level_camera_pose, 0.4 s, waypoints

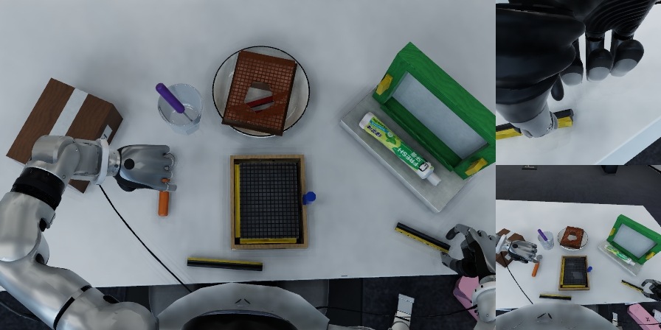R 347 927 95, -52 82 24, -42 -1 -91, 25, tips 6 -74 136, 5 -112 136, 13 -74 87, 27 -78 83, 40 -81 75. L -159 888 199, -1 100 0, 100 1 -2, 30, tips -5 74 134, -6 117 133, 5 79 82, 19 82 79, 34 82 75. Camera 947, 0 97 25, 100 0 0
R587732274448582524458499409025t500500500i500500500m500500500r500500500l500500500 L460722300499600500600501498030t500500500i500500500m500500500r500500500l500500500

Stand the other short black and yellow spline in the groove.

R586735274448582524458499409022i500501500 L460722300499600500600501498034i500499500
